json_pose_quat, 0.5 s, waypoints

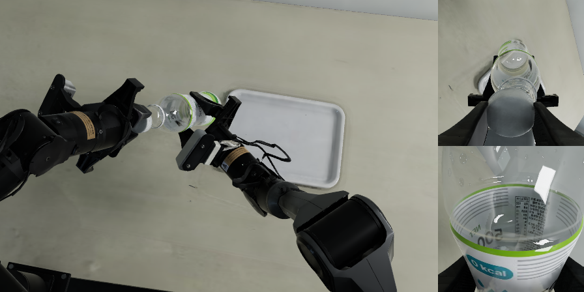R 372 63 140, 66 74 -16, 65 -44 62, 58. L 283 124 266, 53 -33 -78, 64 -45 62, 39. Camera 5 -55 953, 35 6 -93, 16 -99 0
{"right": {"position": [0.372, 0.063, 0.140], "rotation": [0.053, -0.551, -0.524, -0.647], "gripper": 0.058}, "left": {"position": [0.283, 0.124, 0.266], "rotation": [0.284, 0.836, 0.439, 0.166], "gripper": 0.039}}

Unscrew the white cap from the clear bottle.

{"right": {"position": [0.384, 0.001, 0.127], "rotation": [0.109, -0.656, -0.386, -0.640], "gripper": 0.019}, "left": {"position": [0.266, 0.133, 0.289], "rotation": [0.251, 0.902, 0.278, 0.216], "gripper": 0.000}}
